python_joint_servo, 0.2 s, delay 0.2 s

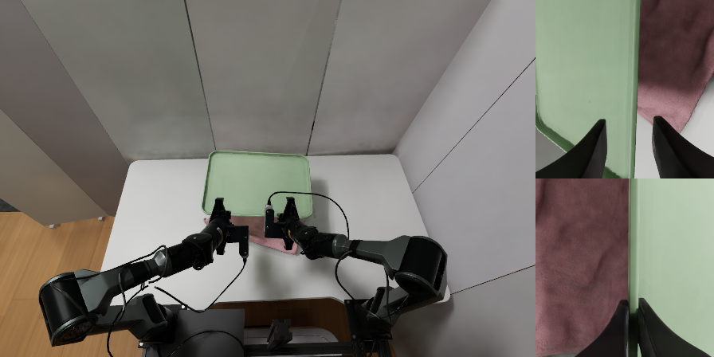R joints 54 91 -43 -79 26 29, 287 -52 152, 67 26 -70, 73 -5 68, 6. L joints -54 75 -38 56 34 0, 263 116 199, 68 -18 -71, -72 2 -70, 34. Camera -105 23 981, 55 -4 -84, -3 -100 2
right.servo_j([0.942, 1.586, -0.747, -1.382, 0.462, 0.513])
right.gripper.move(0.006)
left.servo_j([-0.939, 1.306, -0.664, 0.978, 0.589, -0.001])
left.gripper.move(0.034)

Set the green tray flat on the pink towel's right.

right.servo_j([1.061, 1.623, -0.714, -1.292, 0.720, 0.724])
right.gripper.move(0.000)
left.servo_j([-0.988, 1.038, -0.639, 0.751, 0.789, 0.249])
